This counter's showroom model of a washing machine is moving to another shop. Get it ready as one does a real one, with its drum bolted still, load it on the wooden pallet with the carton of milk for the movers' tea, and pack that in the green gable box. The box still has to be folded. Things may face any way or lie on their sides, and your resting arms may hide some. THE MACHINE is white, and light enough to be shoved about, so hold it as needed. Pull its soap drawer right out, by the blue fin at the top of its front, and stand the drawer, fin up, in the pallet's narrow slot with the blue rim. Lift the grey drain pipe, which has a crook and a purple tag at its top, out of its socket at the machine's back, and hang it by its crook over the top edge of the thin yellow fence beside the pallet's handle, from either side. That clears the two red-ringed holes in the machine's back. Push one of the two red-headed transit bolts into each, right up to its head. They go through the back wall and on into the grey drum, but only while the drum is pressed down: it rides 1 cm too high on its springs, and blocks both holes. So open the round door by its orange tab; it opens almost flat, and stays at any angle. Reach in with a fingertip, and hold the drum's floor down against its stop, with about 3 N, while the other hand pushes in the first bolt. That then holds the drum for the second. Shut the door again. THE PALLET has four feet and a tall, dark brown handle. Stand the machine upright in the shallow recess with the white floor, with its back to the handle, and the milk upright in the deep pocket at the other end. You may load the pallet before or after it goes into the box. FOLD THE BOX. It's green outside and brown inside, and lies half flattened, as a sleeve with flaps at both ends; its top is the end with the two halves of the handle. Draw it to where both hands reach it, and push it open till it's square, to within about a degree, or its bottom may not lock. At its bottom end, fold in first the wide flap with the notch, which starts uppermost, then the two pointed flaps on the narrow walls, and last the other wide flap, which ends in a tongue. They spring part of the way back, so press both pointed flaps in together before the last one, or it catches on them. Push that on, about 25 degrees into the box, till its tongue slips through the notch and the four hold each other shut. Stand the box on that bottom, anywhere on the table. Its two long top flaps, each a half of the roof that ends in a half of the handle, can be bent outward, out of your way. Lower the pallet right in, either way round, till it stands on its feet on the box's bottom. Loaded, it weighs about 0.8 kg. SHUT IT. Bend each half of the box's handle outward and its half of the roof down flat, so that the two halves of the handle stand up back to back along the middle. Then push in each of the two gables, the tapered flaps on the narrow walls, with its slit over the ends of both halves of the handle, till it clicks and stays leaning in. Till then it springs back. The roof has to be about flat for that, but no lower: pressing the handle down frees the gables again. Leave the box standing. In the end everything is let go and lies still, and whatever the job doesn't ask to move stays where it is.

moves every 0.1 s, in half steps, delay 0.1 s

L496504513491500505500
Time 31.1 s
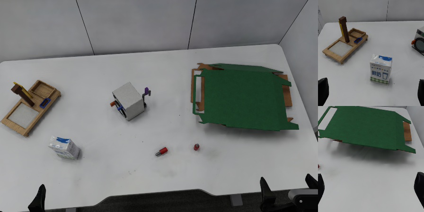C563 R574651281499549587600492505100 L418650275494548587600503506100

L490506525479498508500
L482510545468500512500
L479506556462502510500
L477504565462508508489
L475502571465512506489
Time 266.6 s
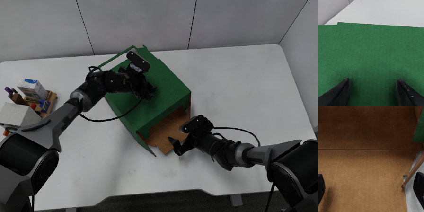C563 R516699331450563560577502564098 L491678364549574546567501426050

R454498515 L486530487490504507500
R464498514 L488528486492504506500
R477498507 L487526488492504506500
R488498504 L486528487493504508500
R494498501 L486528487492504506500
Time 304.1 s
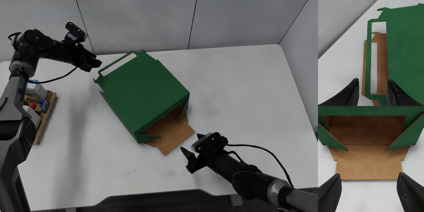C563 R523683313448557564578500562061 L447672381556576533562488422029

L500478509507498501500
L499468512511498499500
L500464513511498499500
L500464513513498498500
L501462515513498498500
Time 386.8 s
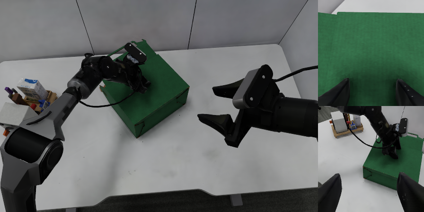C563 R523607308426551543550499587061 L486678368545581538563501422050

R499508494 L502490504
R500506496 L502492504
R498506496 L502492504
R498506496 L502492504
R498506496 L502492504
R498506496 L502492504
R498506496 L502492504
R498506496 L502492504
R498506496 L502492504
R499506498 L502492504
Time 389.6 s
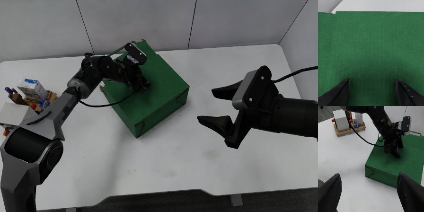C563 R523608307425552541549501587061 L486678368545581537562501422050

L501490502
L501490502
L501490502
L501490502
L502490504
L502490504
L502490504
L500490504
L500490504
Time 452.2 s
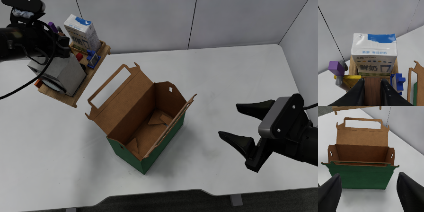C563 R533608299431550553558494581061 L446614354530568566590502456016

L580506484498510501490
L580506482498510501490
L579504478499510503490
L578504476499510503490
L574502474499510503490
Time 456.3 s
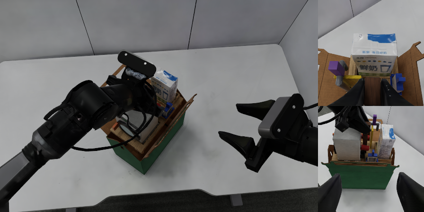C563 R533608299431550553558494581061 L494633330538574555581502442016

L493490508507498501490
L493490508507498501490
L491490509507498501490
L491490509506498499490
L491490509506498499490
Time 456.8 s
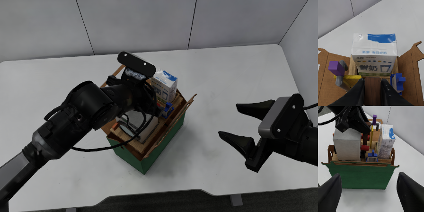C563 R533608299431550553558494581061 L494633330537574555581502442016

L493490508507498501490
L493492508507498501490
L493492508505498502490
L493492508505500502490
L493492508507500501490
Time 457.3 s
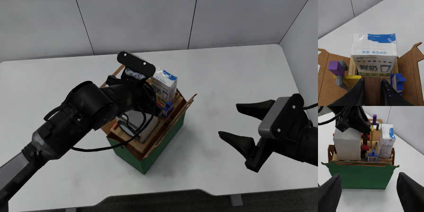C563 R533608299431550553558494581061 L494633330537574556582502442016

L491492509507498501490
L492498506
L492506506
L492516506
L492522506504500500490
L494524505
L494524505506500499490
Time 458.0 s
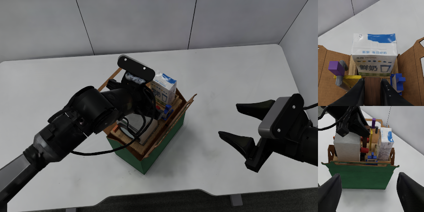C563 R533608299431550553558494581061 L494637330537574556582502442016

L494530505506500499490
L495536507506500499490
L496542509506500499490
L494544510506500499490
L494544510509498500490
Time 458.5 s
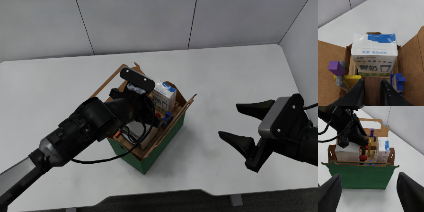C563 R533608299431550553558494581061 L494648329538574555581501441016

L495544512509498500490
L495544512507500501490
L496546511506500499490
L498550510
L500556509
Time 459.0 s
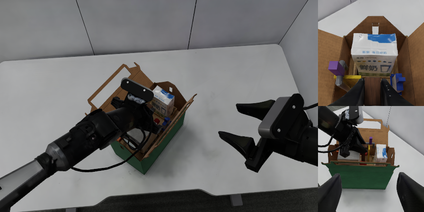C563 R533608299431550553558494581061 L493657329539573557582501442016

L498560510
L498562510
L498558510
L500556509
L499544507
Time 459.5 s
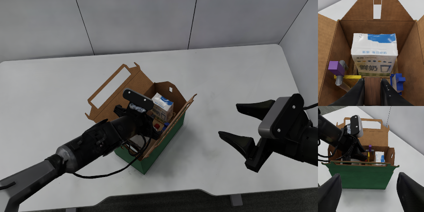C563 R533608299431550553558494581061 L493668330538573557582502443016

L498536505
L498528505
L497526504
L497524504
L496522502
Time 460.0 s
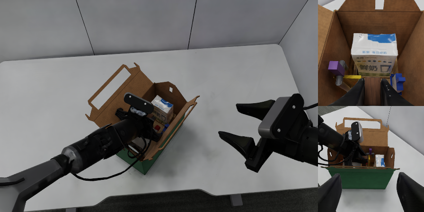C563 R533608299431550553558494581061 L493673330539571558583501444016

L495518503501504506490
L494514501501504506490
L494512501501504506490
L496512500
L496512500
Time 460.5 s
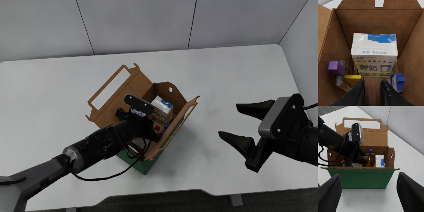C563 R533608299431550553558494581061 L493674331539571558582502443016

L495512503
L495512503
L494512501
L496512500
L496512500
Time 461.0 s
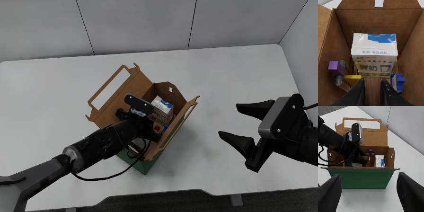C563 R533608299431550553558494581061 L493674331539571558582502443016

L495512503
L495512503
L494512501
L498510501
L500508500
L498508501
L498510501
L498510501
L498510501
L498510501
L498510501
L498510501
L498510501
L498512501
L498510501
L498508501
L499508498
L499508498
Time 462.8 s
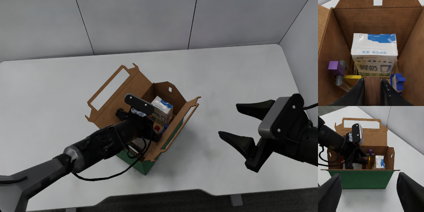C563 R533608299431550553558494581061 L493674331538572558582502443016

L499508498
L499508498
L499508498
L499508498
L499508498
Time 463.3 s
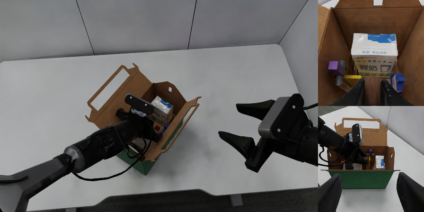C563 R533608299431550553558494581061 L493675331538572558582502443016

L499508498
L497508499
L497506499
L496506497
L496506497
L496508497
L496506497
L498506496
L496508497
L497506499
L496506497
L496506497
L496508497
L496506497
L496506497
L499508498
L502508499
L501508497
L499508498
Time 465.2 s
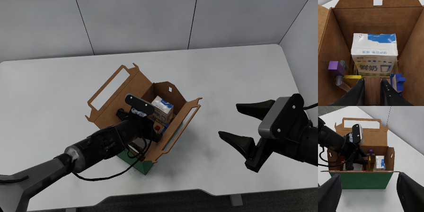C563 R533608299431550553558494581061 L493675331538571559582503443016

L499508498
L499508498
L499508498
L499510498
L499510498
L499510498
L499510498
L499510498
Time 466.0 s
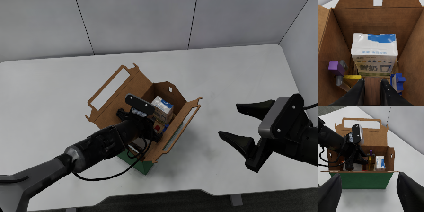C563 R533608299431550553558494581061 L493675331538571559582503443016

L499510498
L499510498
L499510498
L499510498
L499510498
L499510498
L499510498
L499510498
L497510499
L496510497
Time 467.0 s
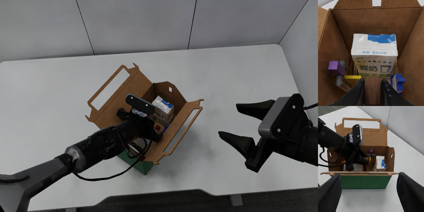C563 R533608299431550553558494581061 L494675331539571559582503443016

L496510497
L496510497
L496510497
L496510497
L496510497
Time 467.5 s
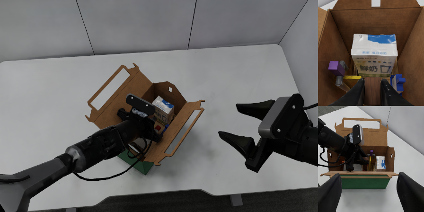C563 R533608299431550553558494581060 L494675331539571559582503442016

L496510497
L496508497
L496508497
L496508497
L496508497
L496508497
L496508497
L496508497
L499508498498498501490
L501506502500498500490
L500508500
L502506499
L501506497
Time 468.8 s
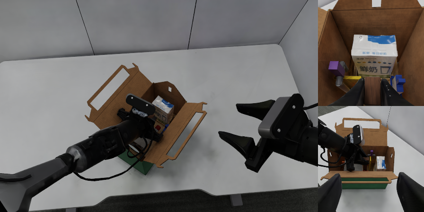C563 R533608299431550553558494581060 L494675332539570560582503443016

L501506497
L499506498
L498506496
L498506496
L498506496
L498506496
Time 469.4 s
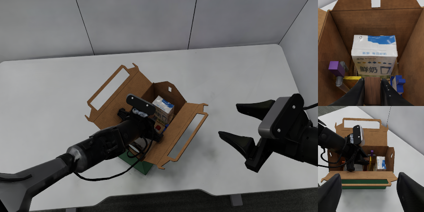C563 R533608299431550553558494581060 L494675332539570560582503443016

L498506496
L498506496
L498508496
L498508496
L498508496
L498508496
L498506496
L498506496
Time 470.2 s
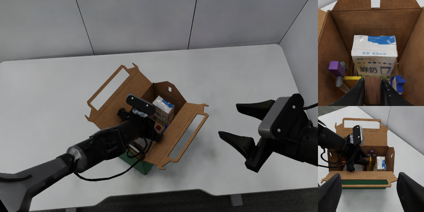C563 R533608299431550553558494581060 L494675332539570560582503443016

L498508496
L498508496
L498506496
L498506496
L498508496
L498508496
L498508496
L498506496
L498506496
L498506496
L498506496
L498506496
L498506496
L498506496
L498506496
L499506498
L499506498
L499506498
L499506498
L499506498499500503514
L499506498
L499506498498500501496
L495508498497498504488
L492510497497496504494
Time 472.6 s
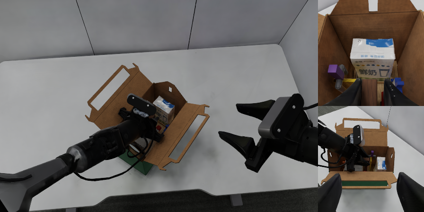C563 R533608299431550553558494581060 L495674332540569560581504442020

L495512494
L495512494495496503500
L493512495495496503500
L495510494495498503513
L495506494495496503513
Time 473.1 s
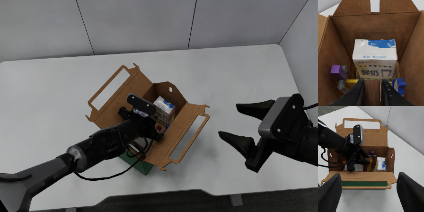C563 R533608299431550553558494581060 L495674332541569561581504441020

L491506496495496503511
L485508501495494503505
L485510501496492505500
L483510502496492505500
L483510502495492503500
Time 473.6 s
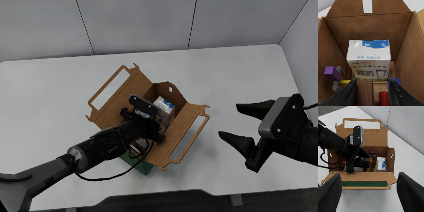C563 R533608299431550553558494581060 L496674331542568560580504440033

L483510502496492505500
L483510502496492505500
L483510502495492503500
L481510503495492503500
L483510502496492505500
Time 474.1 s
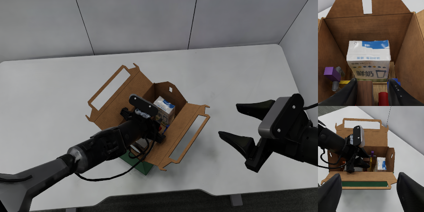C563 R533608299431550553558494581060 L497674331542568560580504440033

L483510502496492505500
L483510502495492503500
L481510503495492503500
L483510502496492505500
L483510502496492505500
L481510503495492503500
L481510503495492503500
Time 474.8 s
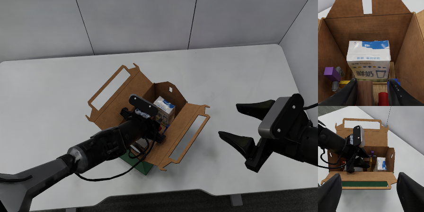C563 R533608299431550553558494581060 L497674331542568560580504440033

L483510502496492505500
L483512502496492505500
L480504501495492503505
L479496502495492503505
L479480502496492505505
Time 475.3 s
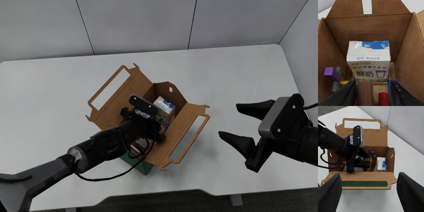C563 R533608299431550553558494581060 L497673331542568560580504440036

L477466503494492505500
L474454502494492505500
L471448497492492506500
L460442487491492505500
L448440477489492505500
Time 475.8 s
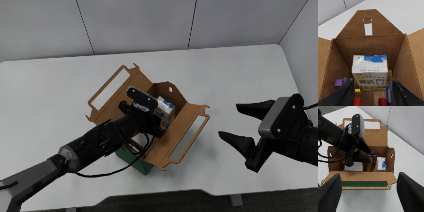C563 R533608299431550553558494581060 L496660331543567561579504439039

L436438467489494505500
L428436460488494506500
L430442459487494505500
L433446460487496505500
L445464467487496505500
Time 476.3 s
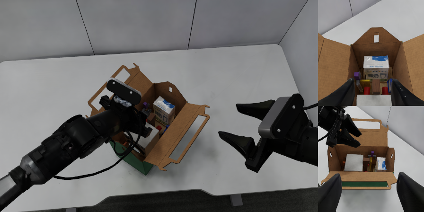C563 R533608299431550553558494581060 L488645325543567560579503439039

L455478473488496506500
L469498482488496506500
L476512488488496504500
L482518491488494504500
L483518493488494504500
